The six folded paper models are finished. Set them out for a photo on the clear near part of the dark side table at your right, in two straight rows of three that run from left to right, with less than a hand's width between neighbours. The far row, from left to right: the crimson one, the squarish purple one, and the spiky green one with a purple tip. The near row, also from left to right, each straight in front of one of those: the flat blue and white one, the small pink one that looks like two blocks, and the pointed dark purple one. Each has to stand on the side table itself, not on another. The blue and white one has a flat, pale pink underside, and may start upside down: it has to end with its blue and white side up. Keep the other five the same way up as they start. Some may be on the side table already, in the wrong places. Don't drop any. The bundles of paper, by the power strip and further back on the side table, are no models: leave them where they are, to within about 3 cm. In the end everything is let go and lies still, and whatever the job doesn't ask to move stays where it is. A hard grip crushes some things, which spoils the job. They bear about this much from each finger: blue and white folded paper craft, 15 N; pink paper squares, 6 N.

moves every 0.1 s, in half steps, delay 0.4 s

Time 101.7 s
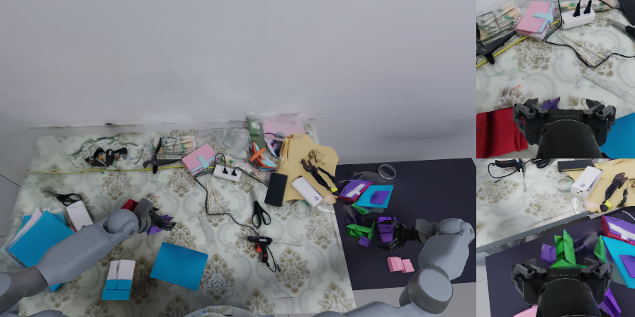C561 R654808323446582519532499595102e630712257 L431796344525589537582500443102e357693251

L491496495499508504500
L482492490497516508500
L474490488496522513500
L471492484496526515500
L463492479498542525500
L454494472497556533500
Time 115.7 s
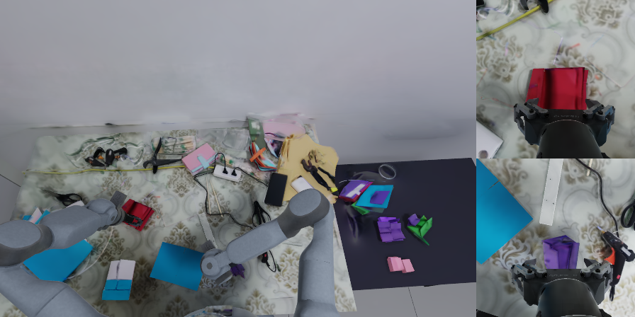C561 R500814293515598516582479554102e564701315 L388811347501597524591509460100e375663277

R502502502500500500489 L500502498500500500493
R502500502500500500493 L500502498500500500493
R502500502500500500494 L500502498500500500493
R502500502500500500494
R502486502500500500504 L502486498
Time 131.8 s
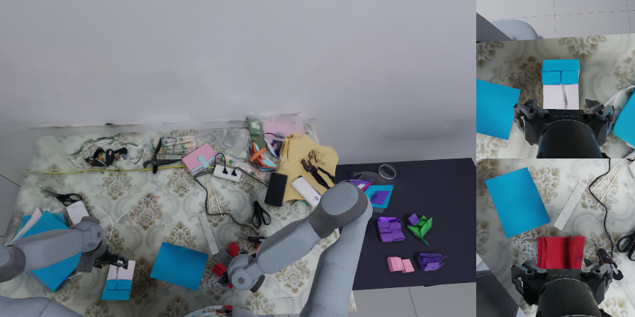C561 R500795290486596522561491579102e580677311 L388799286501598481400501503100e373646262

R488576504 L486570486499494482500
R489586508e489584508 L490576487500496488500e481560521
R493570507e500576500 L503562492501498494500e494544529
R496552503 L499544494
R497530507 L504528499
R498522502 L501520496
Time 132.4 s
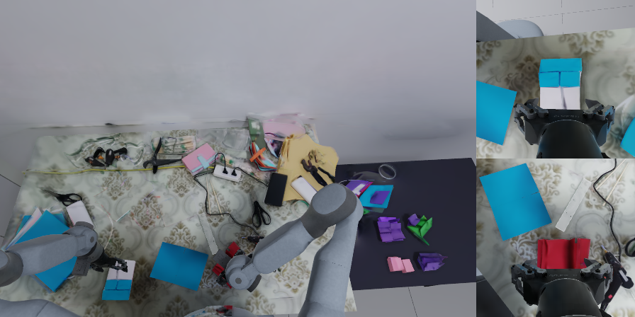C561 R497805292485596523560490579102e577685313 L387809284512598481401512501100e368654261

R498512500500500500478e507520495 L500510500
R500506498498500500478e511520494
R500502498498502500483
R500500500500500500493
R500502498500500500493
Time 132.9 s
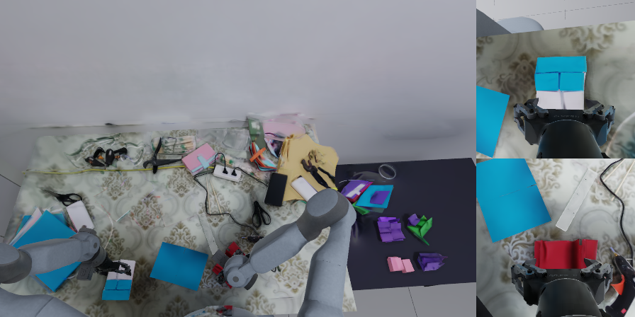C561 R496815293485596523561491579099e576695313 L387818282513597481401513500100e367661265

R500500498500500500493
L500502502500500498500
hold
L498504502
L498504502
L500498502
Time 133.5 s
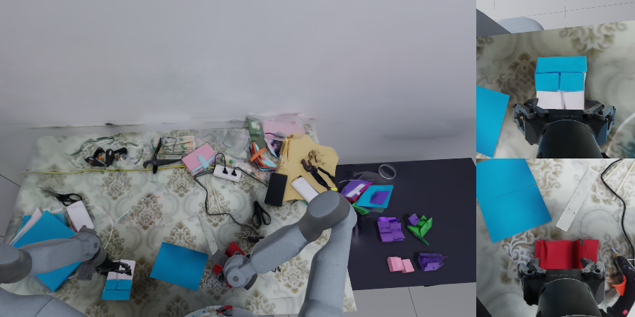C561 R496816293485596522561491579087e578698313 L387818282513597481401514500101e367661265

L500492502502500502500
L506492501
L514496500
L514498500
L513500504
L508504503499502506500
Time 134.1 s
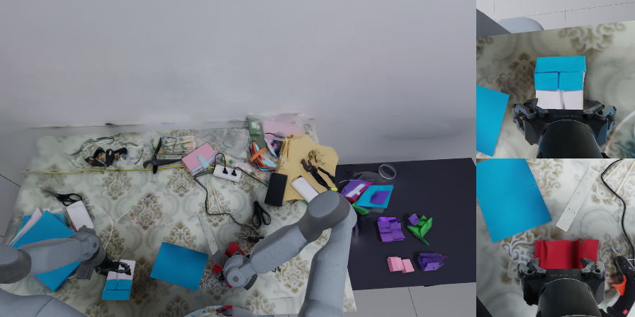C561 R496816293485596522561491579087e578698313 L387818282513597481401514500102e367661265

L504506501500502512500
L506506501500502514500
L506508497500500512500
L506508497499500508500e498510502
L504506497501500506500e493512495
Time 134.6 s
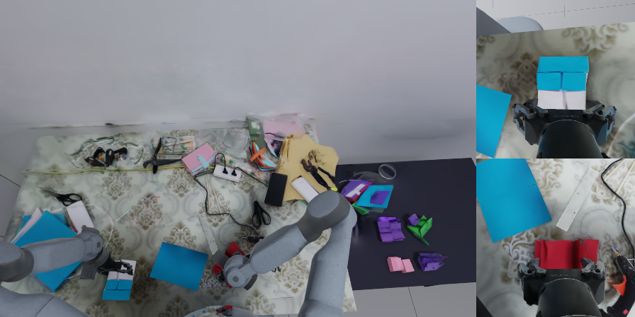C561 R496816293485596522561491579087e578698313 L388818283510598481401510500102e368661266

L505506495500500502495
L506500499500502500495
L504498501500500500495
L502498500500500500495
L502500500500502500495
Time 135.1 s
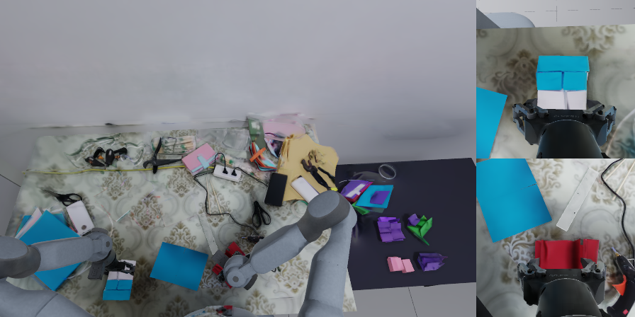C561 R496816293485596522561491579087e578698313 L388820283501598481400501500102e369662269

hold
L502500502500500500506
hold
hold
hold
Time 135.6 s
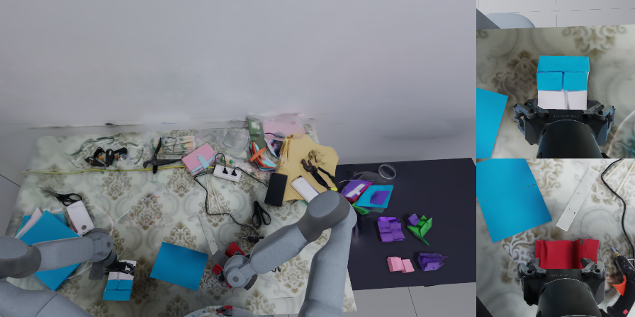C561 R496816293485596522561491579087e578698313 L389820282501598481400501500100e369662269

hold
R500486500500500500506 L498484500
R500470500 L498468498
R499446504 L498448500
R499430506 L500434498
R495438507e523474493 L500442500
R495452507e521484493 L502458498
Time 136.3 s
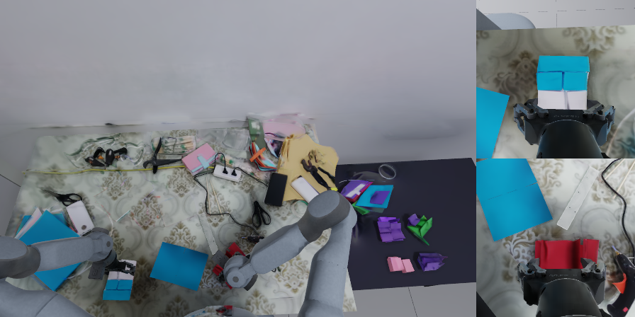C561 R496814292486597522561491579087e578697312 L389818283501598481400501500100e370660268

R497476505 L501480496
R499488506 L502494498
R501496506
R499496506
R499498504
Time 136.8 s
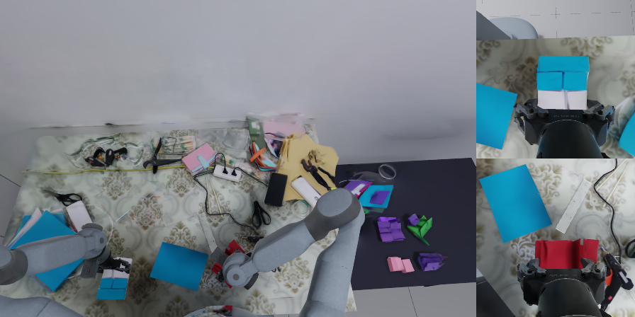C561 R496802292486597522561491579087e581691312 L389806283500598482400501501100e371651262

R499498504
R499498504
R499498504
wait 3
R527502518500506500500 L523496503500494500500
R554502535500510500500 L545494506500488500500
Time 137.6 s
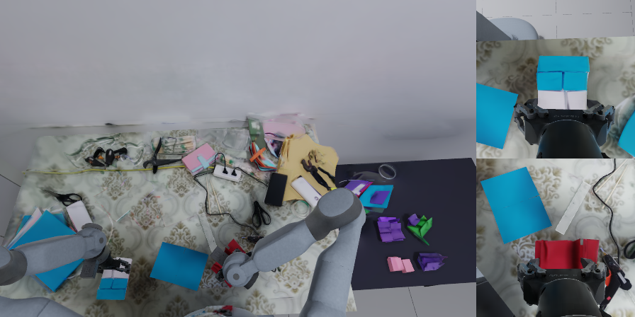C561 R496801292485596522561491579087e583690311 L389805282501598481400501500100e371650262

R584502565500522498500 L576486511500478500500
R599498585500528500500 L596480510500468500500
R611496599500536500500 L609478513500460500500
R617494596500540498500 L613478510500454500500e509504517
R620494590502542498500 L613480510500452502500e502512514
R623496583502544500500 L616482507500448500500
R628498572500546500500 L616486507500450500500
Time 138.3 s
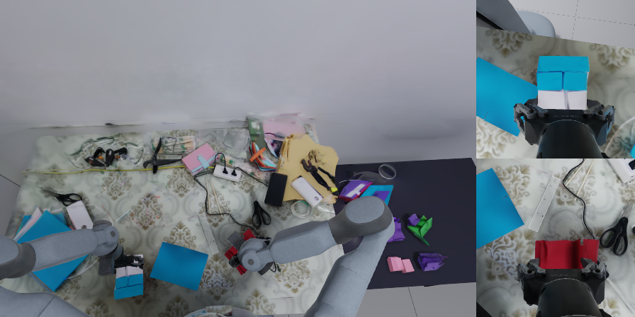C561 R512801306488596524572492568087e599685302 L406802285505598482403501478100e375648267

R633498568500544500500 L615488510500450500500
R636498561500542500500 L614490508500452500500
R639500555500540500500 L614492508500456500500e514538542
R642502544500536500500 L618494507500464500500e520546552
R645504538500534500500 L619496509500468498500
